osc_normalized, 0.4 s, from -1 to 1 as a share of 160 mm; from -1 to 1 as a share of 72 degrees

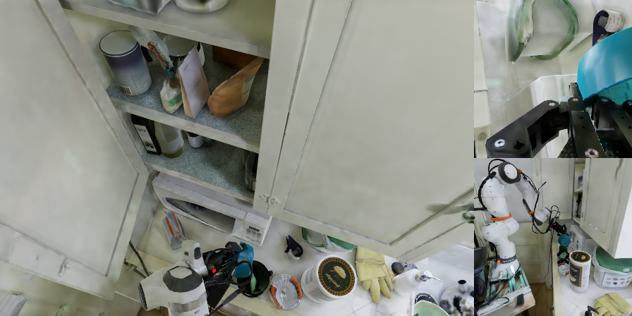R 500 -43 263, 40 -79 -46, -30 37 -88, 6. Camera 245 9 1252, 51 -6 -85, -11 -99 1

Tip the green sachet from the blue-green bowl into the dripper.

[0.139, 0.300, 0.377, 0.332, -0.302, -0.057, 1.00]
